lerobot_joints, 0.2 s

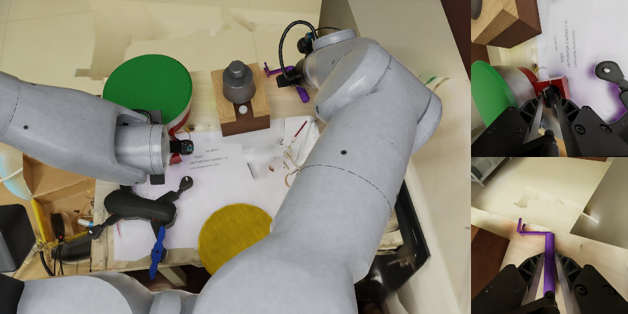R joints -11 -58 -56 -44 124 12 16, 583 -324 17, 49 17 -86, 24 -97 -6, 17. L joints -5 -92 50 -92 -89 42 26, 425 -14 55, 49 1 -87, -87 7 -49, 19. Camera -19 -193 876, 44 3 -90, -8 -99 -7
{"right_j1.pos": -10.9, "right_j2.pos": -57.6, "right_j3.pos": -56.5, "right_j4.pos": -43.9, "right_j5.pos": 124.3, "right_j6.pos": 12.1, "right_j7.pos": 16.2, "right_grip.pos": 20, "left_j1.pos": -4.8, "left_j2.pos": -91.5, "left_j3.pos": 50.3, "left_j4.pos": -92.4, "left_j5.pos": -89.2, "left_j6.pos": 42.1, "left_j7.pos": 25.7, "left_grip.pos": 23}

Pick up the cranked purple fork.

{"right_j1.pos": -11.1, "right_j2.pos": -57.6, "right_j3.pos": -56.4, "right_j4.pos": -43.7, "right_j5.pos": 124.3, "right_j6.pos": 12.1, "right_j7.pos": 16.3, "right_grip.pos": 15, "left_j1.pos": -5.0, "left_j2.pos": -91.6, "left_j3.pos": 50.5, "left_j4.pos": -92.3, "left_j5.pos": -89.1, "left_j6.pos": 42.2, "left_j7.pos": 25.8, "left_grip.pos": 16}
